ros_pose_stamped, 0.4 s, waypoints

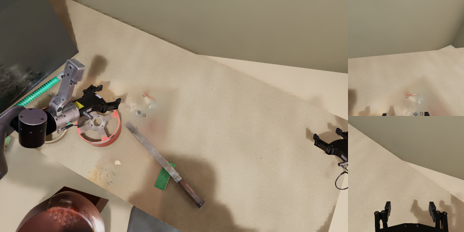R 468 -426 134, 76 33 -56, 39 -92 -1, 71. L 480 267 190, 68 -42 -60, -48 -87 6, 71. Camera 163 16 961, 34 5 -94, 14 -99 0
right_pose: {position: {x: 0.4684, y: -0.4263, z: 0.1337}, orientation: {x: -0.867, y: -0.172, z: -0.457, w: 0.099}}
right_gripper: {position: 0.0706}
left_pose: {position: {x: 0.4802, y: 0.2672, z: 0.1899}, orientation: {x: 0.870, y: -0.211, z: 0.425, w: 0.136}}
left_gripper: {position: 0.0706}

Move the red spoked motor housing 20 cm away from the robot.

left_pose: {position: {x: 0.4026, y: 0.3243, z: 0.0961}, orientation: {x: 0.951, y: -0.075, z: 0.299, w: 0.027}}
